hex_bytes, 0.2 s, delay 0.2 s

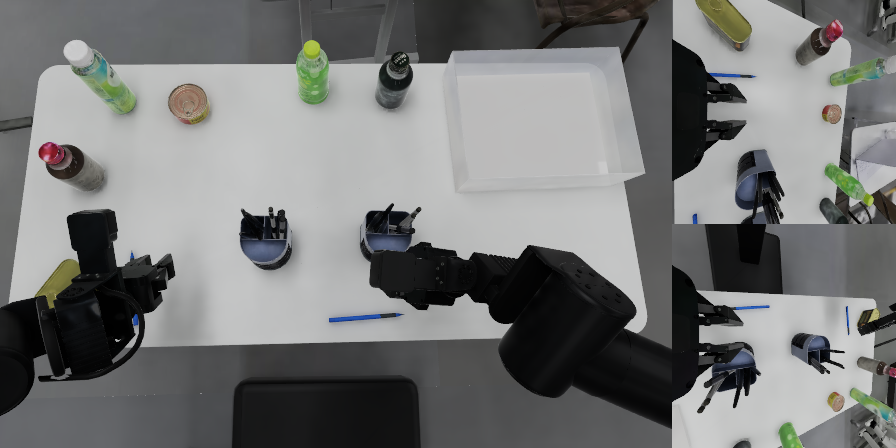R 108 705 77, -44 89 12, 8 -9 99, 28. L -269 722 93, 5 88 48, 100 -8 4, 29. Camera 847, 3 98 22, 100 -3 0

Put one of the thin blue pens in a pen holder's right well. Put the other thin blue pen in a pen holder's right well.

8017008E386D7087BAB9678F6CE87386D6E57D3B7D
